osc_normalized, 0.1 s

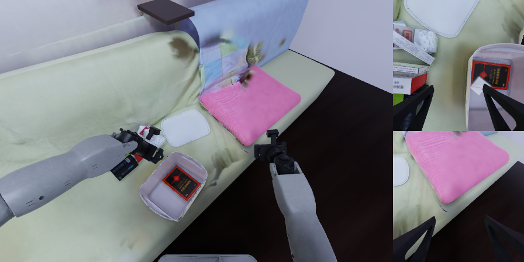R 605 -276 168, 80 -7 -60, 1 -99 13, 89. L 561 255 166, 28 -26 -93, -52 -85 9, 89. Base. Camera 160 60 886, 59 0 -80, 0 -100 1

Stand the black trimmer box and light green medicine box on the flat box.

[0.000, 0.000, 0.000, 0.000, 0.000, 0.000, -0.98, 0.012, 0.190, -0.041, 0.067, 0.040, -0.089, -0.99, 0.000, 0.000, 0.000]
